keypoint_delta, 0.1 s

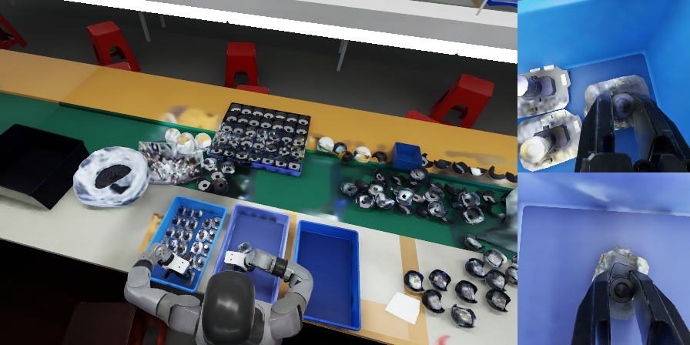R -60 1087 357, -50 87 5, 12 1 99, 15. L -249 1085 327, 51 81 -29, -48 0 -88, 15. Camera 1120, 3 79 62, 100 -3 0

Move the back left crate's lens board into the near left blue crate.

R501506499501500512498500482 L501506499507499511492499485
